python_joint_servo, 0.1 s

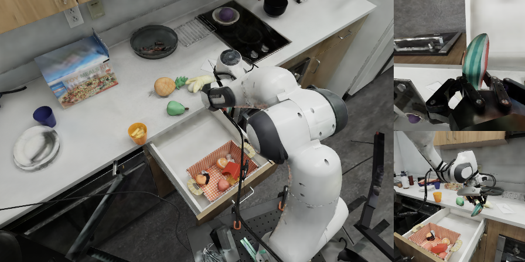R joints 20 19 -20 -121 0 157 -13, 657 -14 266, 31 -9 -95, -23 96 -17, 43. Camera -86 351 1239, 51 -17 -84, -32 -95 0
arm.servo_j([0.342, 0.337, -0.353, -2.105, 0.008, 2.732, -0.232])
arm.gripper.move(0.043)

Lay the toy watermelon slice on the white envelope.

arm.servo_j([0.232, 0.417, -0.265, -1.965, 0.096, 2.719, -0.417])
arm.gripper.move(0.004)
